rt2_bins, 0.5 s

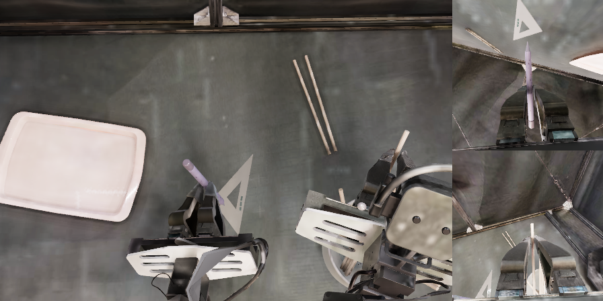R 117 -180 255, 88 -31 -36, -33 -94 1, 3. L 120 14 108, 86 -13 -50, -2 95 -30, 8. Camera -7 -13 703, 29 0 -96, -1 -100 0

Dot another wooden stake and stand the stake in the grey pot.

0 108 118 92 118 94 127 255 128 128 128 128 128 128 255
